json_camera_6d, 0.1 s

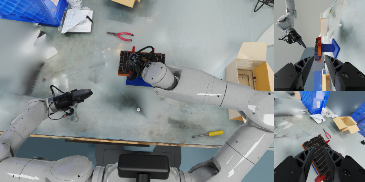R -11 -131 835, -40 -38 83, 66 -75 -3, 25. L -236 6 920, 94 -34 11, 0 31 95, 40. Camera 1038, 0 -31 -95
{"right": {"position": [-0.011, -0.131, 0.835], "rotation": [-0.640, -0.532, -0.553, 0.655, -0.755, -0.032], "gripper": 0.025}, "left": {"position": [-0.236, 0.006, 0.920], "rotation": [0.352, 0.889, -0.294, 0.005, 0.312, 0.950], "gripper": 0.040}}

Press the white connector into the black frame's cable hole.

{"right": {"position": [-0.004, -0.093, 0.842], "rotation": [-0.785, -0.327, -0.526, 0.412, -0.910, -0.049], "gripper": 0.026}, "left": {"position": [-0.236, 0.006, 0.920], "rotation": [0.352, 0.889, -0.293, 0.006, 0.311, 0.950], "gripper": 0.040}}
